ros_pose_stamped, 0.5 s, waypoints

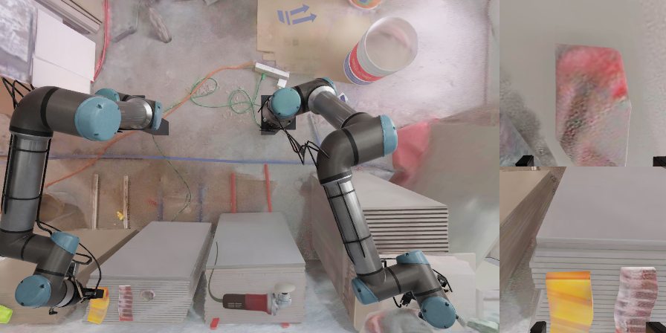R 692 -353 143, 43 0 -90, 0 100 0, 75. L 694 828 178, 22 49 -85, -90 43 1, 88. Camera 245 186 1183, 0 2 -100, 1 100 2
right_pose: {position: {x: 0.6916, y: -0.3534, z: 0.1429}, orientation: {x: 0.001, y: 0.976, z: -0.002, w: 0.219}}
right_gripper: {position: 0.0753}
left_pose: {position: {x: 0.6937, y: 0.8276, z: 0.1781}, orientation: {x: -0.510, y: 0.814, z: 0.152, w: 0.233}}
left_gripper: {position: 0.0876}

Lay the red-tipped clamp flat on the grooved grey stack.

right_gripper: {position: 0.0756}
left_pose: {position: {x: 0.6879, y: 0.8212, z: 0.1260}, orientation: {x: -0.530, y: 0.795, z: 0.168, w: 0.242}}
